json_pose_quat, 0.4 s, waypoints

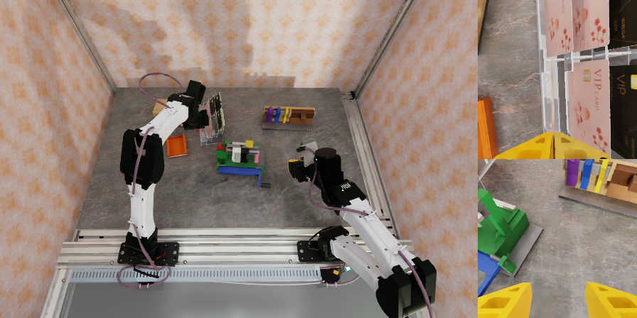R 272 -207 172, 76 29 -58, 34 -94 -1, 38. L 482 155 99, 37 -6 -93, 9 -99 10, 1. Camera -164 10 953, 49 -1 -87, -1 -100 1
{"right": {"position": [0.272, -0.207, 0.172], "rotation": [0.085, -0.876, -0.151, -0.450], "gripper": 0.038}, "left": {"position": [0.482, 0.155, 0.099], "rotation": [0.040, 0.980, 0.053, 0.188], "gripper": 0.001}}

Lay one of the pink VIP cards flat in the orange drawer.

{"right": {"rotation": [0.086, -0.875, -0.151, -0.451], "gripper": 0.037}, "left": {"position": [0.443, 0.236, 0.119], "rotation": [0.314, 0.919, 0.089, 0.223], "gripper": 0.000}}
